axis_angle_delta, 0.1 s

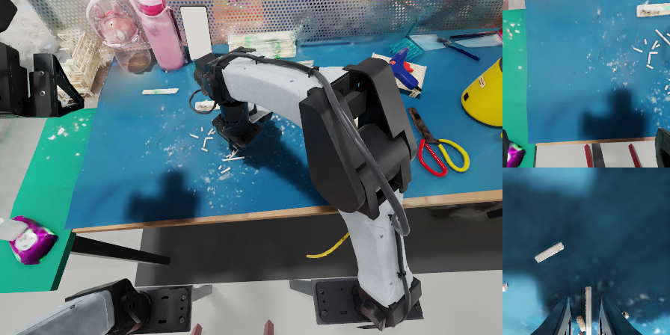R 364 20 20, 4 -2 -100, -70 -72 -1, 21. L 271 278 302, 46 1 -89, 0 -100 -1, 98. Camera 51 4 543, 42 -2 -91, -4 -100 0

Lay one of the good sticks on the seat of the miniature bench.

right position: -0.2 -0.3 -1.1; rotation: -0.69 0.73 0.00 1.3; gripper: 2.0
